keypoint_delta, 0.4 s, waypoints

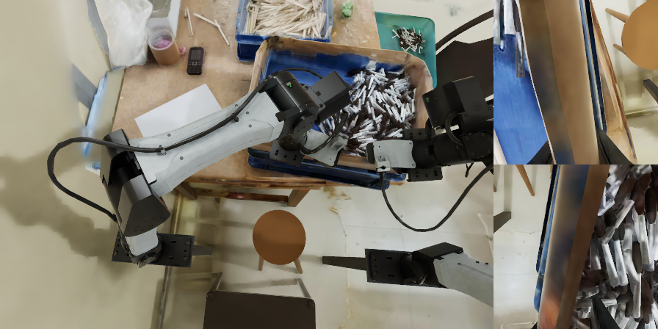R 312 548 197, -12 97 21, -6 -22 97, 21. L 88 554 230, 16 98 12, -33 17 -93, 23. Camera 729, -3 94 33, 100 3 0

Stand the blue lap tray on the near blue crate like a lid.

R499504503493506462493492532 L502499504502504469524489532
